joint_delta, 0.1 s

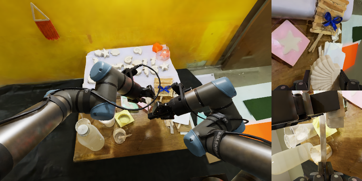R joints -63 -90 -145 -6 135 50, 335 -58 155, 0 77 -64, -21 -63 -75, 8. L joints -97 -99 -123 -44 51 -8, 430 -69 133, 0 -64 -77, 0 -77 64, 47. Camera 128 33 732, 52 -6 -85, -11 -99 0

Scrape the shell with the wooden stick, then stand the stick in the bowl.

R493490513491503491501 L500500500500500500461
